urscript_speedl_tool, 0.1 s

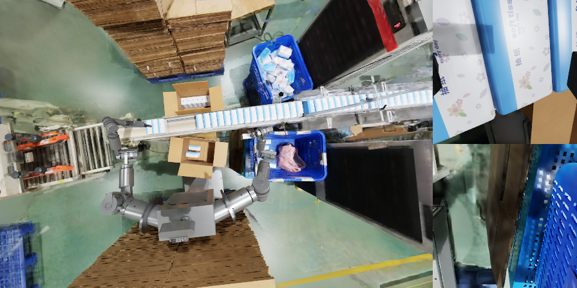R 304 1220 121, -2 100 1, 99 2 11, 77. L -625 1124 212, 46 89 4, 89 -45 -7, 66. Camera 1592, 0 100 4, 100 0 0

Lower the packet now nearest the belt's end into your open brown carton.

speedl(in_tool([0.000, 0.000, 0.000, 0.00, 0.00, 0.00]), a=5) # right
rq_move(51) # right
speedl(in_tool([-0.006, -0.129, -0.043, -0.08, 0.04, -0.49]), a=5) # left
rq_move(85) # left
